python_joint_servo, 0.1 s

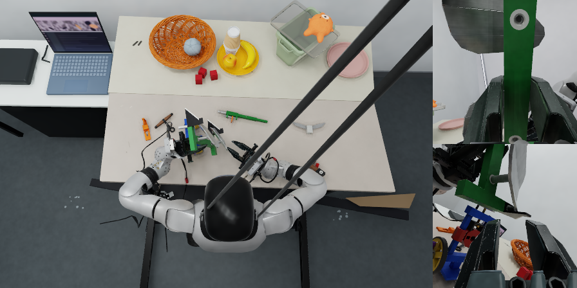R joints -50 -59 82 0 2 -57 -43, 245 -18 162, 43 82 38, 63 -57 53, 24. L joints -40 72 -59 -12 -93 -51 -59, 232 77 240, 8 -82 56, -98 -17 -11, 20. Camera -37 39 1046, 31 0 -95, 1 -100 1
right.servo_j([-0.875, -1.023, 1.436, 0.006, 0.027, -0.986, -0.758])
right.gripper.move(0.024)
left.servo_j([-0.694, 1.263, -1.029, -0.202, -1.624, -0.888, -1.027])
left.gripper.move(0.020)

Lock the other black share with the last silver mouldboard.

right.servo_j([-1.026, -1.009, 1.715, 0.016, 0.538, -1.168, -0.444])
right.gripper.move(0.032)
left.servo_j([-0.705, 1.238, -1.027, -0.150, -1.543, -0.945, -1.000])
left.gripper.move(0.000)
